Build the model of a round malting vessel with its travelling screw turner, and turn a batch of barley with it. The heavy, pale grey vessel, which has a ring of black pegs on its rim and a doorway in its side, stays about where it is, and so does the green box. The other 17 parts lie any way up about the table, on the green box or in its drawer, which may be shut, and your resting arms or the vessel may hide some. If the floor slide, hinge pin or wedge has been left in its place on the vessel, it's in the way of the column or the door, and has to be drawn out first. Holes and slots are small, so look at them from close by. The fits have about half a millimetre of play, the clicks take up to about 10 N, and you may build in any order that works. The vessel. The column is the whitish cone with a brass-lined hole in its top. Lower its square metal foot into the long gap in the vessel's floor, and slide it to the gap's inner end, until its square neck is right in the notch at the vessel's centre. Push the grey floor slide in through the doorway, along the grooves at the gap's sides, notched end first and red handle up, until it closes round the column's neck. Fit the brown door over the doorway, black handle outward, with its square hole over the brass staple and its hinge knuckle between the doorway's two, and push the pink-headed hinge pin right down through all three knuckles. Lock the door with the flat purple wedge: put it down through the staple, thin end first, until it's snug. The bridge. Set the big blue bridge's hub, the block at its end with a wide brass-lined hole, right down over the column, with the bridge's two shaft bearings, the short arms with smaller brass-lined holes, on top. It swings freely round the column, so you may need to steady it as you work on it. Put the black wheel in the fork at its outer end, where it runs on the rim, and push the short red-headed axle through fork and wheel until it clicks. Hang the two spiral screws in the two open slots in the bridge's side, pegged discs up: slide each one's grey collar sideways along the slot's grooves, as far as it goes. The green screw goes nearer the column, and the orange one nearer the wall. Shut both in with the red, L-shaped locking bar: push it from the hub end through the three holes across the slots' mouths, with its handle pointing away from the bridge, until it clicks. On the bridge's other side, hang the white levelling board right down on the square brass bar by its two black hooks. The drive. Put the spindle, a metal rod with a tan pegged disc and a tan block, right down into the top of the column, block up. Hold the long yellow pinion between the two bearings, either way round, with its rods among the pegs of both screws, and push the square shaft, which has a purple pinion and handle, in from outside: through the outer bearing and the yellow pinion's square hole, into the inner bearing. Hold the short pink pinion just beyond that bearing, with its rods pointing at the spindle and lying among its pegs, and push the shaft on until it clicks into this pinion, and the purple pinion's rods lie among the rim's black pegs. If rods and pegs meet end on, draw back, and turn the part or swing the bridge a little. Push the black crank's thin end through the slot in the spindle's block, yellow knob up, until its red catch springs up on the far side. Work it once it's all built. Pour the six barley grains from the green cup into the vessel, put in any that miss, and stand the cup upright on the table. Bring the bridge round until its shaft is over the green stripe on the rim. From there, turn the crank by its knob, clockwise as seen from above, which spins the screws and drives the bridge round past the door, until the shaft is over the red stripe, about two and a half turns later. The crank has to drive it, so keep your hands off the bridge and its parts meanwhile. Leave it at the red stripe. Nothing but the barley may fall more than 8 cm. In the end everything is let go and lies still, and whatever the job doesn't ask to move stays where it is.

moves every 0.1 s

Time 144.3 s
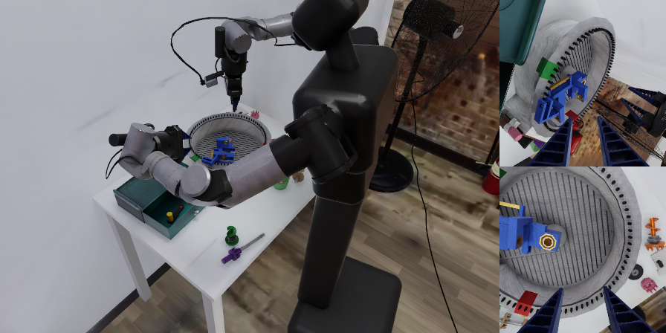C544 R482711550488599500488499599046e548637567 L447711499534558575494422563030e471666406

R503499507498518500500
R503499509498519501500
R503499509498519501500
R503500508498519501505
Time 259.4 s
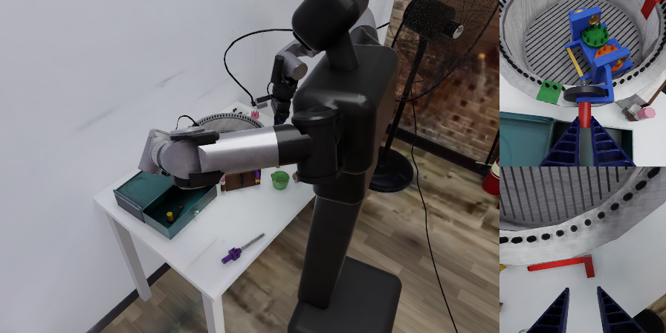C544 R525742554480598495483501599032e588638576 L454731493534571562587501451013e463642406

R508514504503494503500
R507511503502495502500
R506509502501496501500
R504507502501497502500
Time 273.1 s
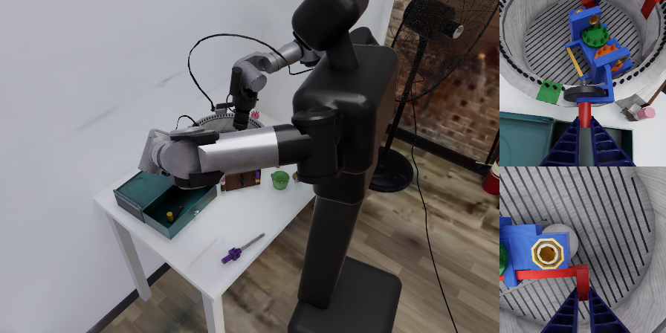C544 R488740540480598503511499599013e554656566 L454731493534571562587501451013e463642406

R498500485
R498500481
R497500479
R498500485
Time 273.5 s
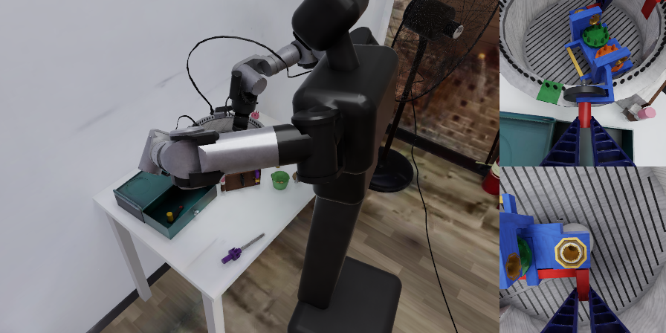C544 R487740534480598503511499599013e552658564 L454731493534571562587501451013e463642406

R498500486
R498500486
R499500490
R499500492
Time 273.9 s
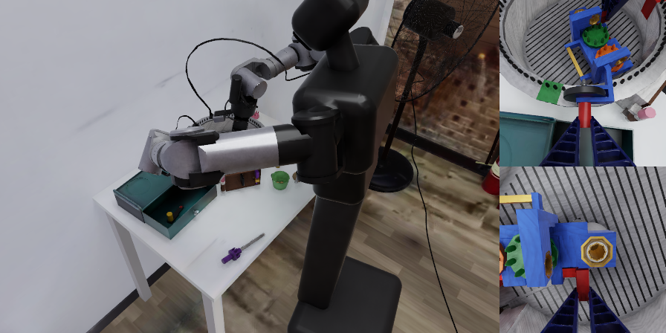C544 R486740528480598502511500599013e549659562 L454731493534571562587501451013e463642406

R499500494
R499500498
R499500498
R499500497
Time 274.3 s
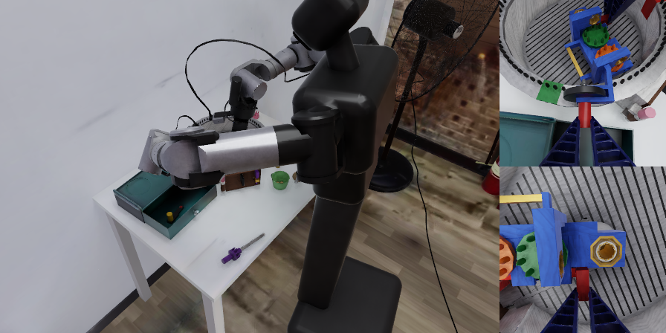C544 R486740526480598502510500599013e548659561 L454731493534571562587501451013e463642406

R499500496
R499500496
R499500497
R499500497e500505498
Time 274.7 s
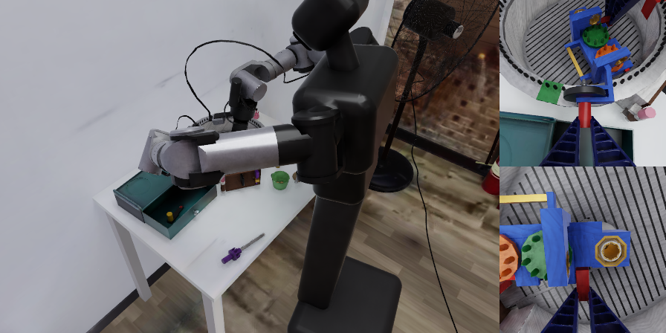C544 R486740525480598503511499599013e547660561 L454731493534571562587501451013e463642406

R499500497e501505498
R499500497
R499500497
R499500497
R499500497
R499500497
R499500497
R499500497
R499500497
R499500497
R499500497
R499500497
R500500499 L501499501500500500514
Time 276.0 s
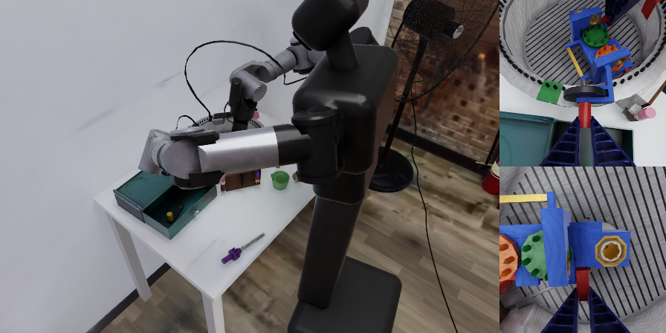C544 R486740525480598504511499599013e548660560 L454731493534571562587501451014e463642406

R500500500500500500490 L501499501500500500509
R500500500501500500514 L499500500500500500506
R500500501500500500509 L493501497
R500500501500500500506 L495500498
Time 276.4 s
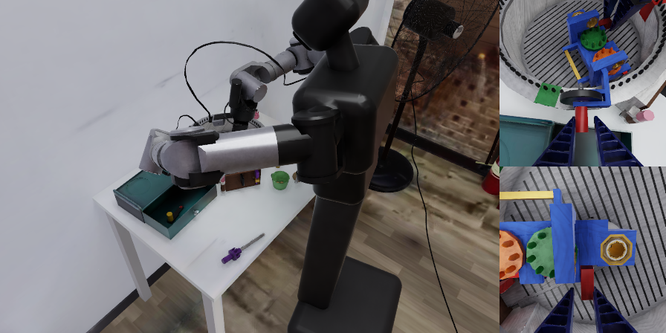C544 R486740524480598503510499600022e547661560 L455731493535571562587500451023e463642407

R500500504 L498500499
R500500505 L498500499
R499500504
R500500503
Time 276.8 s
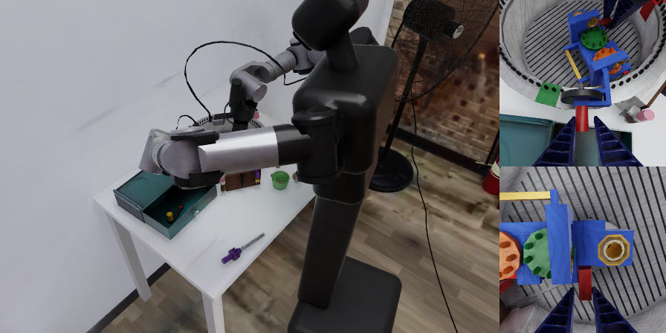C544 R486740525480598503510499599022e547661560 L455731493534571562587500451023e463642406

hold
hold
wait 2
R502487500 L497494495
R505474500 L494489490
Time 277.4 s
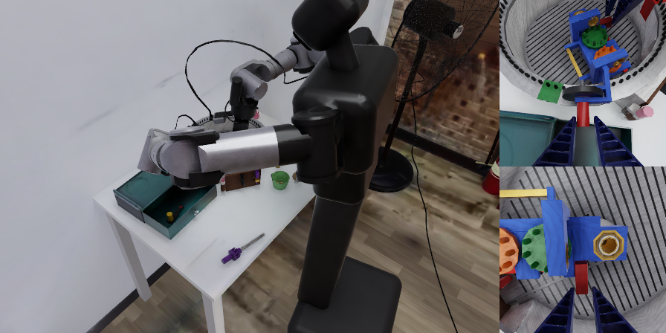C544 R487737525481598504511498599022e548659561 L453729492534571562587501451023e463641405

R502469509500503502500 L495488490
R500470518501505503500 L498489492
R500473521501506503500 L498490494
R500479523501507503500 L499494497
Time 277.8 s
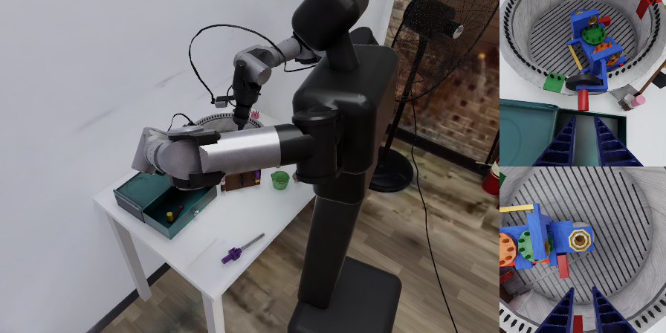C544 R488726533478597507518497598022e552653566 L451725488534571562587501451023e463638402

R501484530502508504500 L501497500
R501486532502508504500 L502499501
R500492518500505502500 L502499501
R500497519500505502505 L502499501
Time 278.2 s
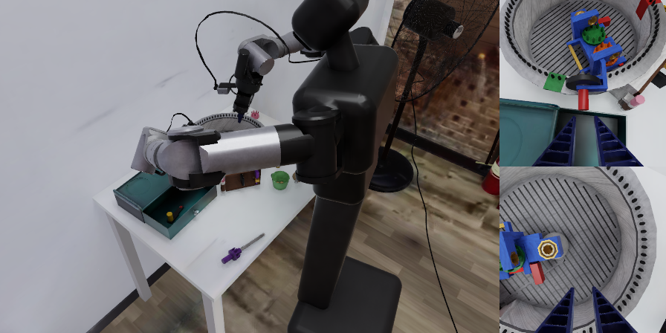C544 R489721543475596511527496596022e557650570 L451725488534571562587501451023e463638402

R501500529501508503505 L502499501
R502499538502510504500
R501500521501506503500e513503504
R501503522501506503500e512505502
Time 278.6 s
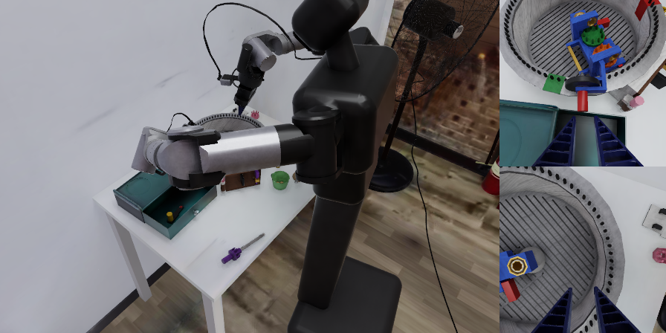C544 R489721555471594516538496592026e564649572 L452725488534571562587500451023e463638402

R501506527501508503500
R502506537502510504500
R500504522501506503500
R501507521501506502500
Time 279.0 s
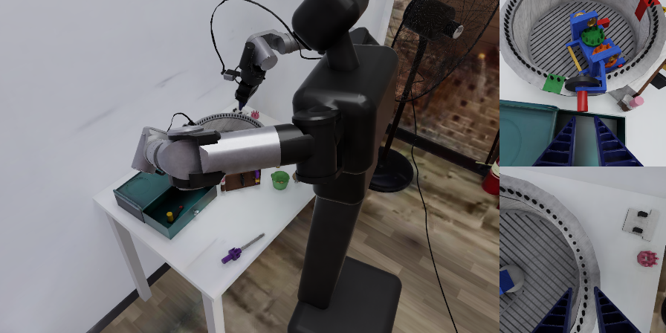C544 R490723567469592522548496588026e569649573 L452725488534571562587500451023e463638402

R500510527501508503500
R503512535501509503500
R501508522500506503500
R501510521501506502506
